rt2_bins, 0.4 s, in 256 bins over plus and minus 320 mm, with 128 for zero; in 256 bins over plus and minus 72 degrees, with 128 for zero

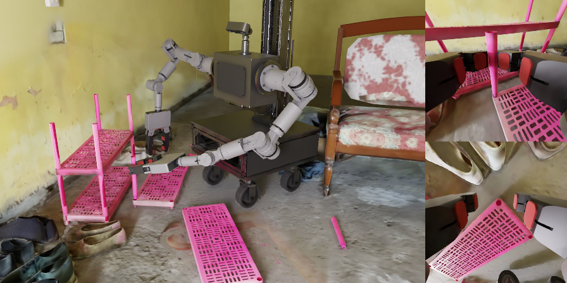R 222 -658 96, 5 -5 -100, -99 -11 -4, 106. L 577 -193 241, 48 -84 -26, -87 -48 -7, 2. Camera 1239 1547 1042, -52 -78 -34, -83 56 0

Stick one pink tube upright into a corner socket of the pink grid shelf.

0 128 128 128 128 128 128 0 127 128 126 128 128 128 255
